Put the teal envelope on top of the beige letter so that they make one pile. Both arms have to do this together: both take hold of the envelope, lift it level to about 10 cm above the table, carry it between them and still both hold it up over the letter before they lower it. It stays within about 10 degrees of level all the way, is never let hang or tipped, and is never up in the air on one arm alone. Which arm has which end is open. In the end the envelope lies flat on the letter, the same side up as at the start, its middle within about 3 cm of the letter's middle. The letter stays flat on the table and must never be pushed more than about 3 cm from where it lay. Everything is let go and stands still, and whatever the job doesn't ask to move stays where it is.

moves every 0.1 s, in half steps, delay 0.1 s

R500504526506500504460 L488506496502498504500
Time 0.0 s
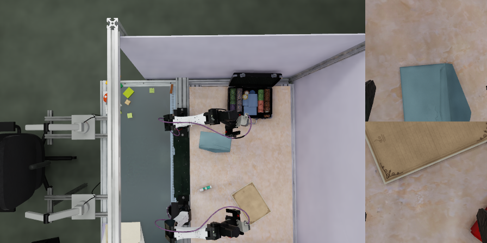C588 R578953117574567512516500401090 L578946250575554462480463409089

R497508552512500508460 L476510494504498510500
R497518586518502512461 L462522492506496514500
R497524606522504516488 L448530487510496518500
R499530620524510520492 L436540485512494518500
R501534624526514522500 L430550485516492518500
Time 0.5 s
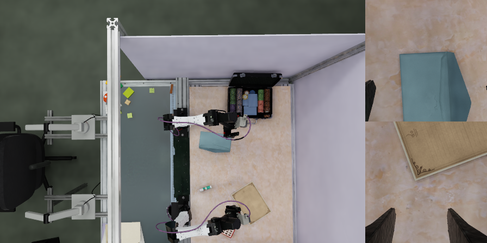C588 R577957131568571520520509402041 L574949249571560464483465408089

R503540636526518524500 L426566487520488516500
R506540644526522522500 L426574489522488516500
R512538654526524520500 L426584493526486510500
R518536662528526516500 L430586497528484506500
R524538664526526514500 L432592497528484498500
